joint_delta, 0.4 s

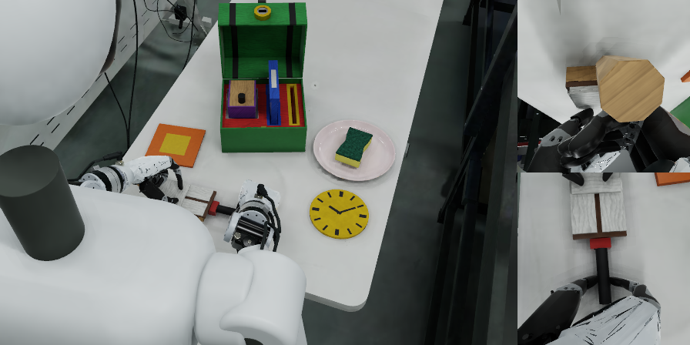R joints -3 -4 25 -120 78 36 50, 378 -81 11, 10 41 -91, 99 -16 4, 15, tips 9 109 189, 8 156 199, -6 116 148, -24 121 145, -43 126 152. L joints -6 10 -25 -120 -63 29 -45, 384 43 34, 3 -71 -71, 100 -4 9, 23, tips 37 106 188, 39 161 196, 43 120 148, 60 122 142, 74 130 132. Camera -249 -266 938, 62 13 -77, 21 -98 0

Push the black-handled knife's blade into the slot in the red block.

R503499499501487492487530t500492501i501510502 L501500498504500502494499t500500500i500500500
